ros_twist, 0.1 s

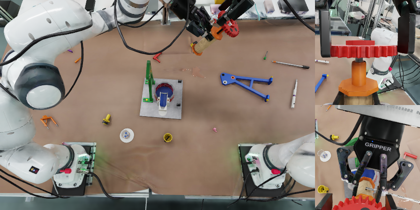R 419 -165 551, -1 51 -86, 95 -26 -16, 71. L 413 -155 475, -50 -75 -44, -87 43 26, 36. Camera -10 28 930, 33 2 -94, 0 -100 -3

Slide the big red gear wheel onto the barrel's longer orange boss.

right_twist: {linear: {x: 0.002, y: 0.006, z: -0.009}, angular: {x: -0.05, y: 0.00, z: 0.00}}
right_gripper: {position: 0.031}
left_twist: {linear: {x: 0.000, y: 0.000, z: 0.000}, angular: {x: 0.00, y: 0.00, z: 0.00}}
left_gripper: {position: 0.000}
